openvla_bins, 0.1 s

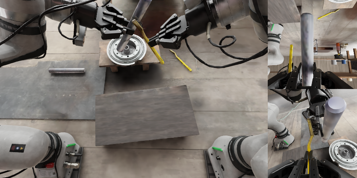R 59 -146 457, -77 24 59, 15 -83 53, 8. L -12 -202 488, 92 17 34, 2 -92 39, 29. Camera 775, -5 -38 -92

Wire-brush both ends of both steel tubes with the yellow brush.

128 131 130 127 130 126 0 122 130 131 129 125 130 1
